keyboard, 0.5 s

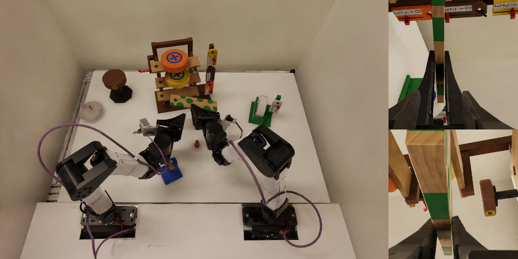R 9 794 570, -22 3 97, -17 98 -7, 10. L -44 778 504, 14 7 99, 15 -99 4, 34. Camera 964, 1 86 50, 100 -1 0

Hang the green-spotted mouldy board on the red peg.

R> x10 L> d1 f1 w14 q1 x1
